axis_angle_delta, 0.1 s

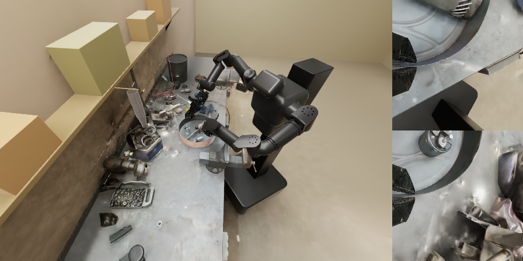R 406 -447 56, 67 4 -74, 14 -99 7, 7. L 272 -177 54, -47 -25 -85, -55 83 7, 7. Camera 793 544 1060, -30 -61 -74, -90 44 0

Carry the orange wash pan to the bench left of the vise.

right position: 0.1 0.2 0.6; rotation: 0.77 -0.44 0.47 0.4; gripper: 0.0
left position: 0.0 -0.1 0.5; rotation: -0.70 -0.57 0.42 0.1; gripper: 0.0
